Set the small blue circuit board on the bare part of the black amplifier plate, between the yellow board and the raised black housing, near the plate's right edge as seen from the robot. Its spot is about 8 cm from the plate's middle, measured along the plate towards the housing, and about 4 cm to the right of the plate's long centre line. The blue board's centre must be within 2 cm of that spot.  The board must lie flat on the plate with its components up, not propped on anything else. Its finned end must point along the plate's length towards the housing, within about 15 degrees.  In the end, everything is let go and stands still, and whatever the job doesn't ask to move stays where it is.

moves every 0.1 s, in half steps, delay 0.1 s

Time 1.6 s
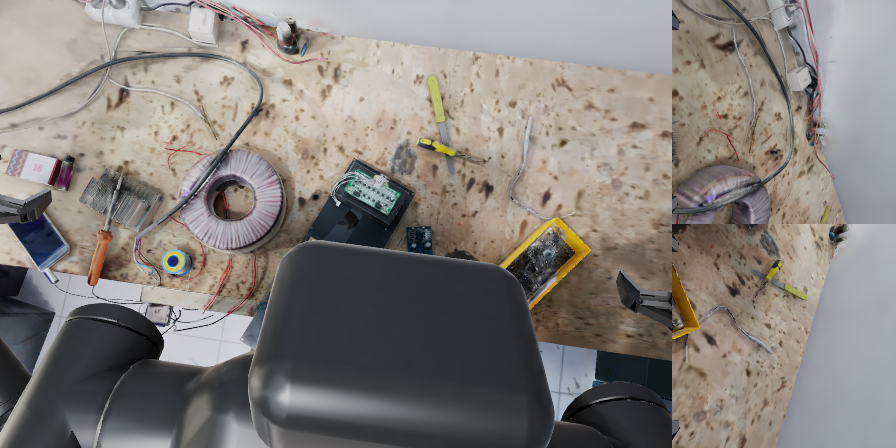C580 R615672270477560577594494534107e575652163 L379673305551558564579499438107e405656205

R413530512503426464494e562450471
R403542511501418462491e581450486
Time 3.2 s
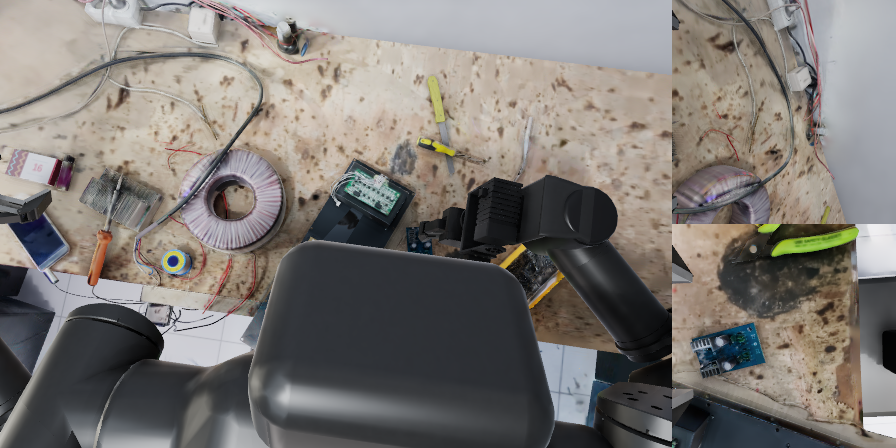C580 R547709281492600500401492515075e608651225 L379673305551558564579499438107e405656205

R469518510503472488500e487488563
R493508509501486492500
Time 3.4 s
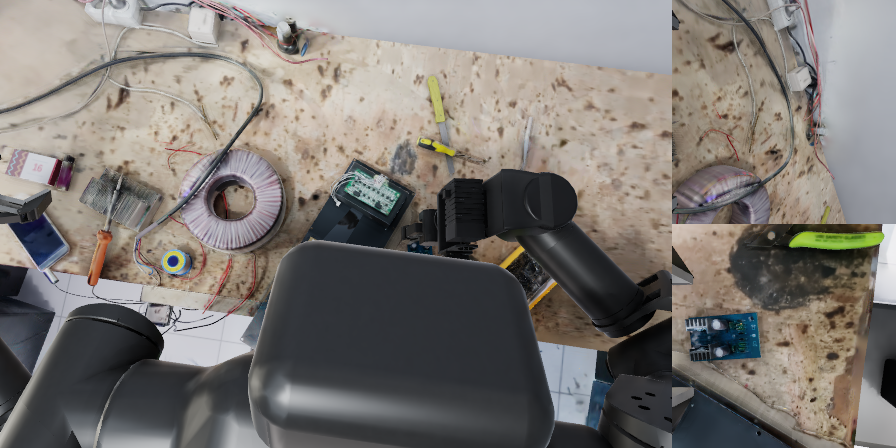C580 R542712282498600500400498501074e604652233 L379673305551558564579499438107e405656205

R498502504
hold
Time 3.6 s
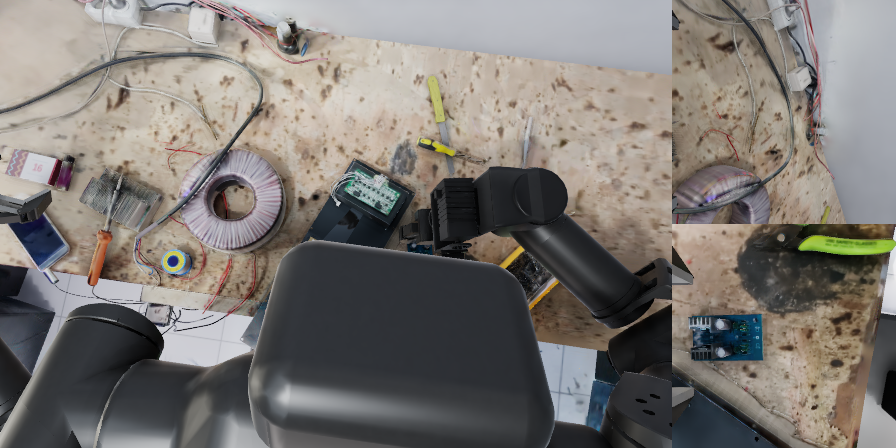C580 R542713283500600500400501497074e604651235 L379673305551558564579499438107e405656205

hold
hold
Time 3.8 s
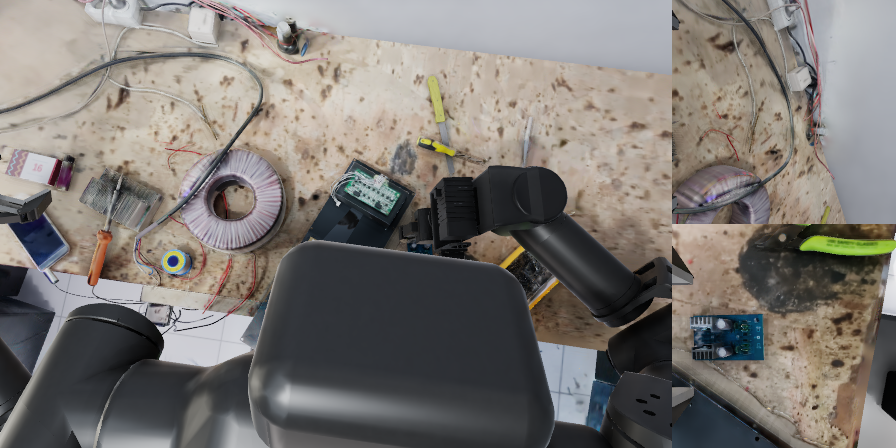C580 R542712283501600500400501497074e603651236 L379673305551558564579499438107e405656205

R500512502
R498522504
R498536504
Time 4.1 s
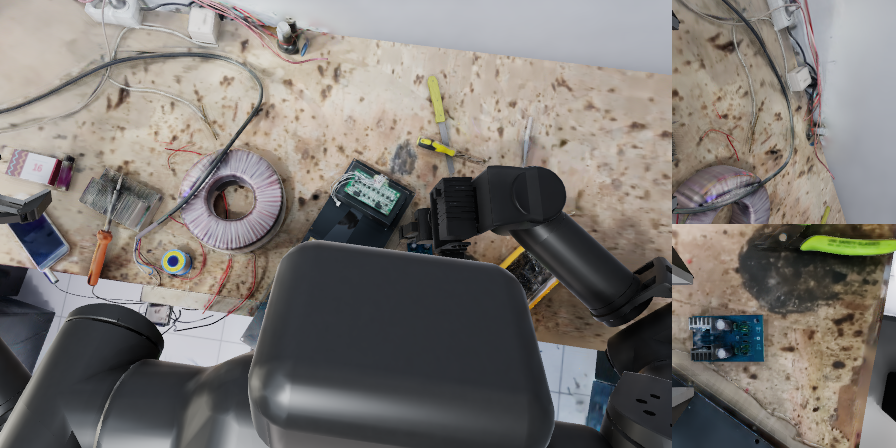C580 R542714283501600500400501497074e603652236 L379673305551558564579499438107e405656205

R498548504500498500500e497498508
R498550500e497498508
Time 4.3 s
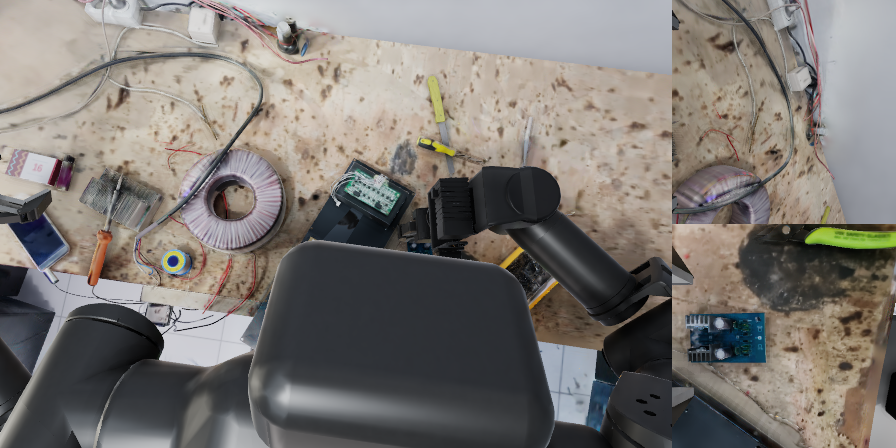C580 R541718284500600500400500496074e602652236 L379673305551558564579499438107e405656205

R502546502
R500538500500500500492
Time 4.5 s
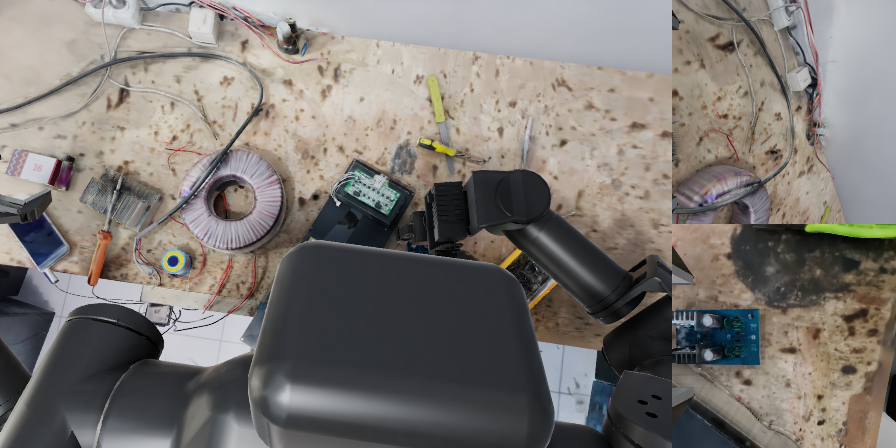C580 R542723284501600500400501496074e602652237 L379673305551558564579499438107e405656205

R500530498500500500492
R498522496500500500491
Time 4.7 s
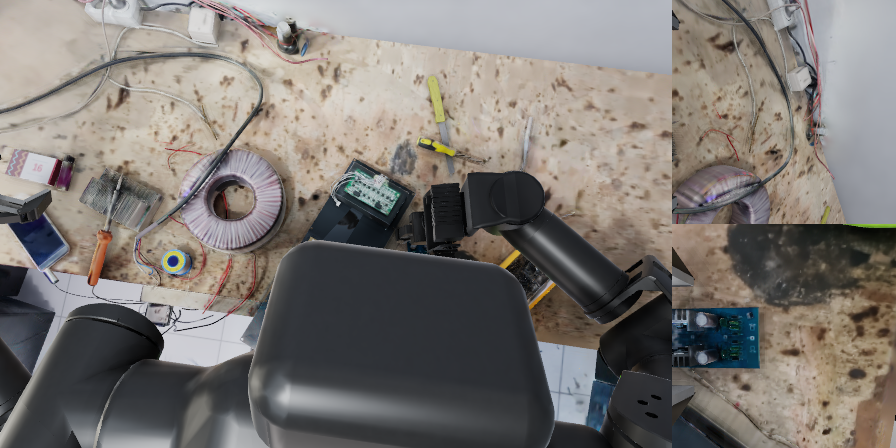C580 R542726284501600501400501496070e601653237 L379673305551558564579499438107e405656205

R498514496500500500495
R498508496500500500460
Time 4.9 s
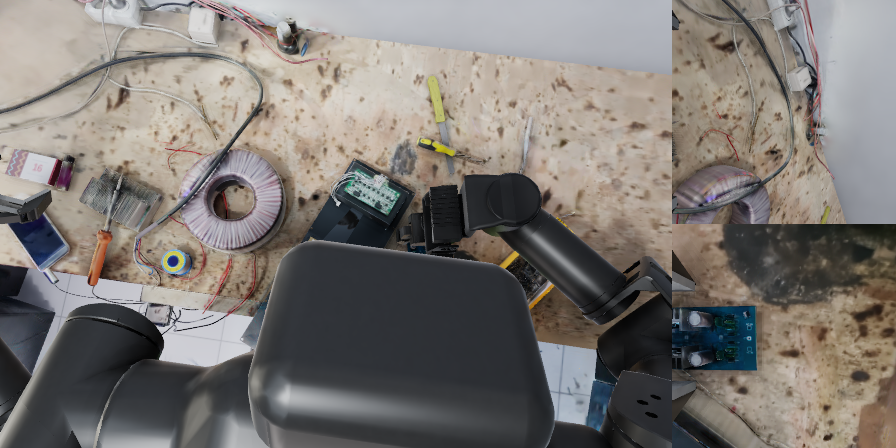C580 R542728284501600501400501496065e601653237 L379673305551558564579499438107e405656205

R500504498498500500460
R498502498498500502460
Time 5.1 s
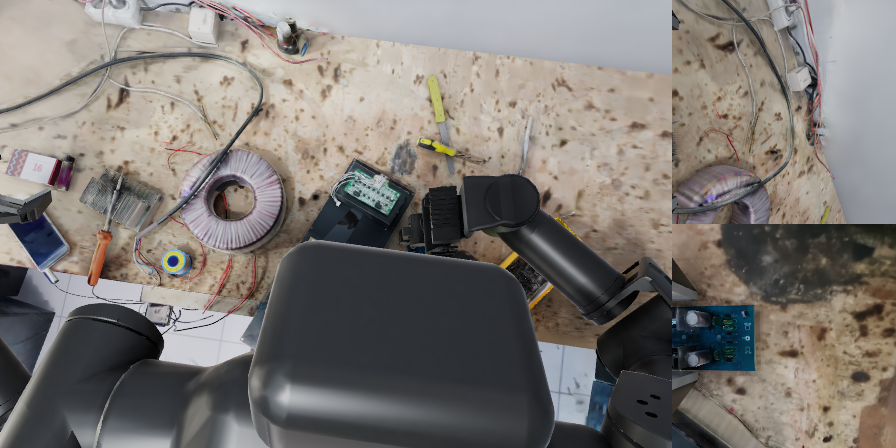C580 R542729284501600501400501496048e600653237 L379673305551558564579499438107e405656205

R498502498500500502460
R498502498500500500460
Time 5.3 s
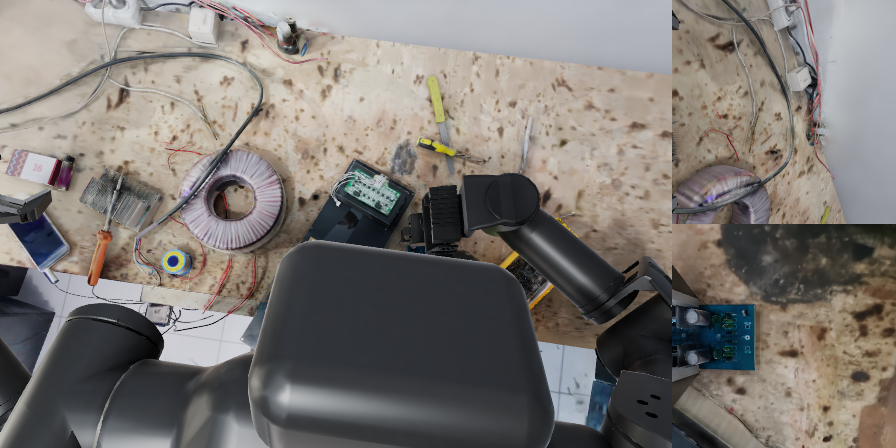C580 R542729284501600501400501496043e600653237 L379673305551558564579499438107e405656205

R500502498500500500460
hold
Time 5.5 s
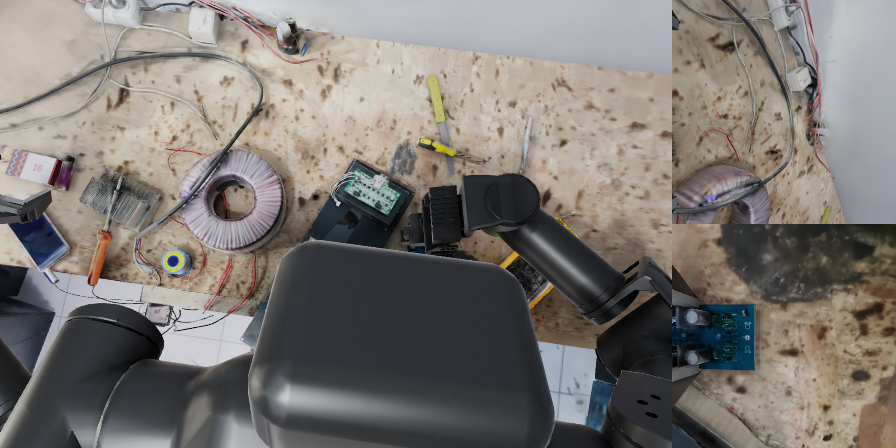C580 R542729284501600501400501496043e600653237 L379673305551558564579499438107e405656205

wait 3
R500492496
R500482496
R493466486
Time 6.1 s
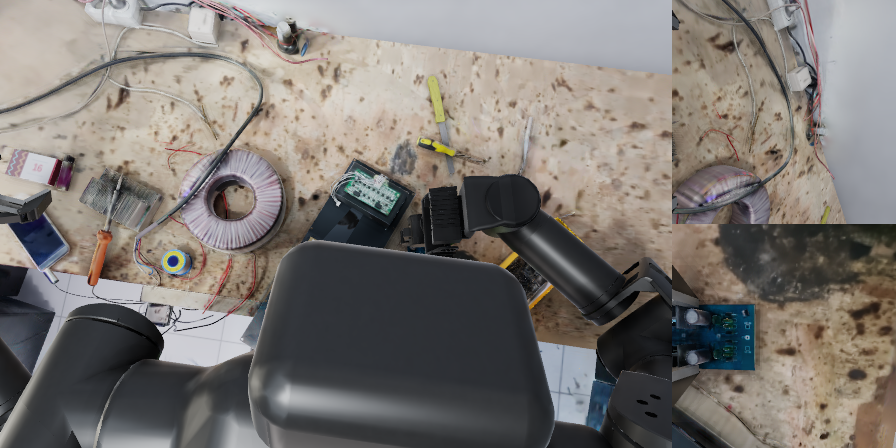C580 R541728283500600500400500496043e601653237 L379673305551558564579499438107e405656205

R486454479
R470456468500512500490
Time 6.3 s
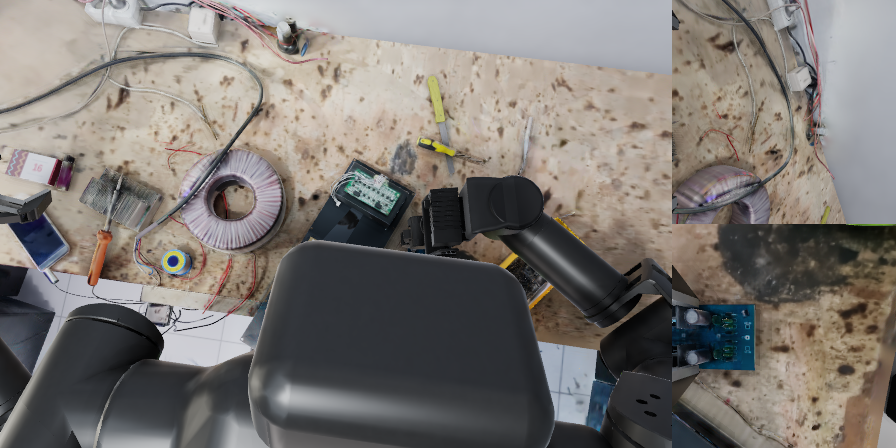C580 R541725281501600500400501496043e602653236 L379673305551558564579499438107e405656205

R457464463500524500490
R438478472500546502490
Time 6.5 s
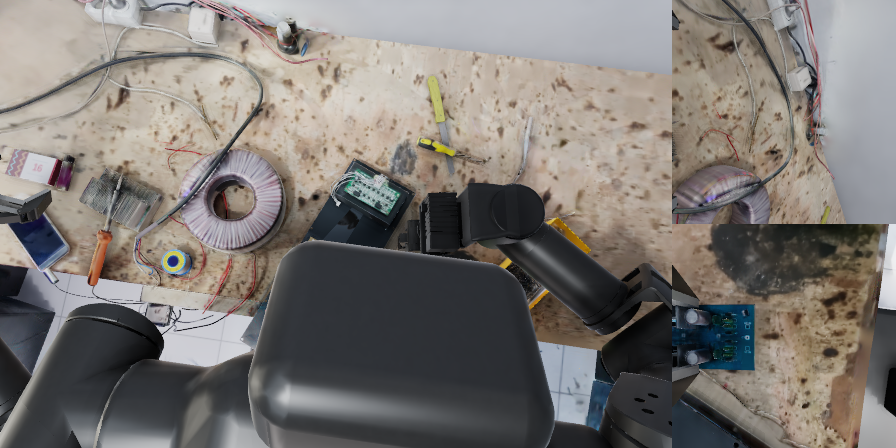C580 R538720278502600500400502502043e601654233 L379673305551558564579499438107e405656205

R427486489502562502490
R424492506500560504490e445536486
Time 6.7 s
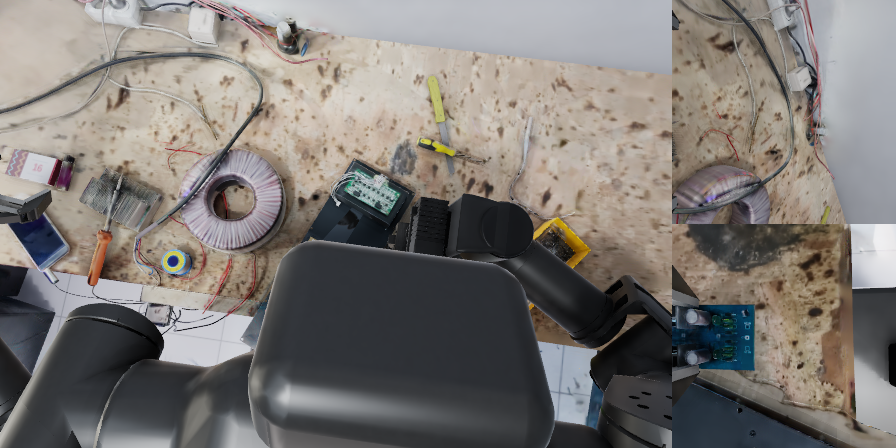C580 R532719277502600501402502522043e598658229 L379673305551558564579499438107e405656205

R425494520498554504490e440530504
R444494528500532500490
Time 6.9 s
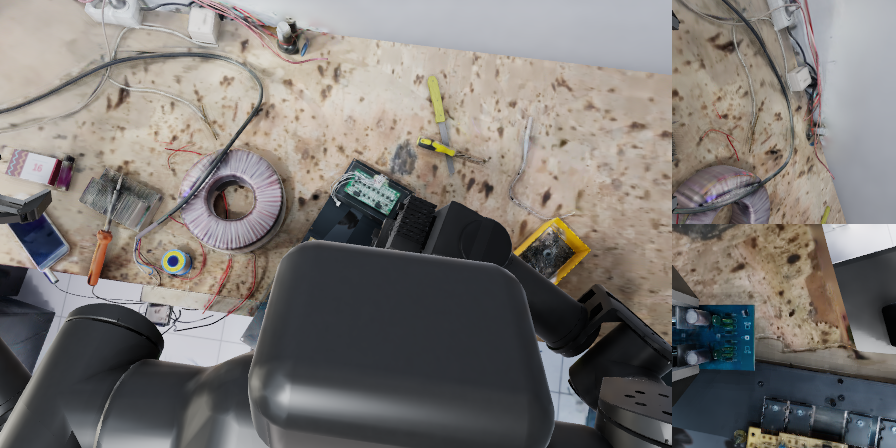C580 R524718278501600500410501543043e592661228 L379673305551558564579499438107e405656205

R452496526500512502490
R471498520
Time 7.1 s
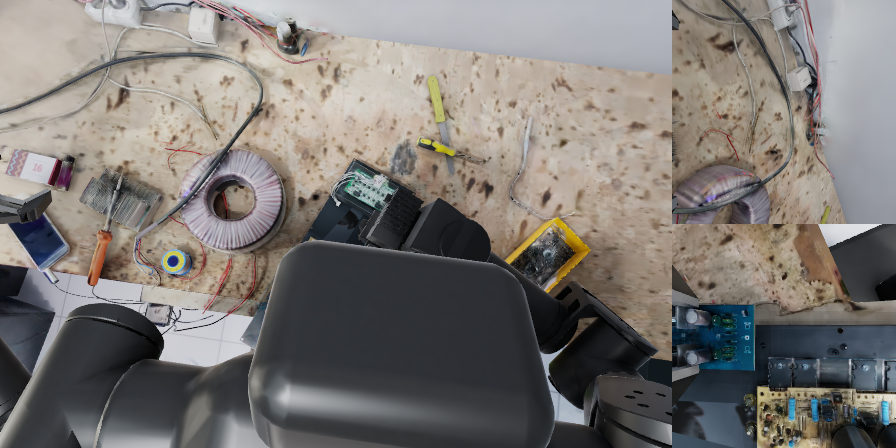C580 R519718280500600500414501551043e587663229 L379673305551558564579499438107e405656205

R483496517e496492532
R495496510e506490526
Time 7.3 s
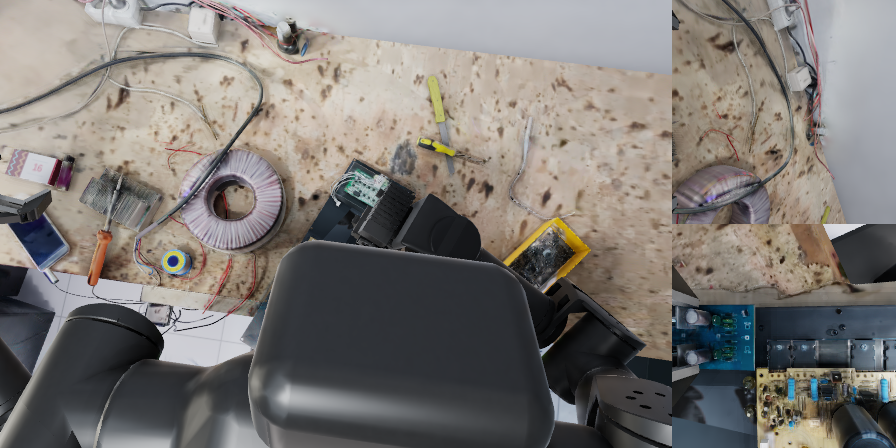C580 R516718281500600499415500552043e585664231 L379673305551558564579499438107e405656205

R503496510
R502498506
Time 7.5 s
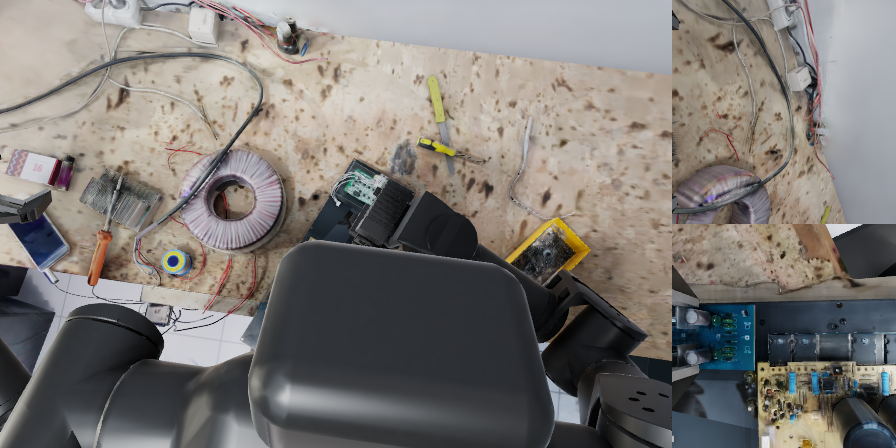C580 R515718282500600500415500552043e585663233 L379673305551558564579499438107e405656205

R500498504
R500498504
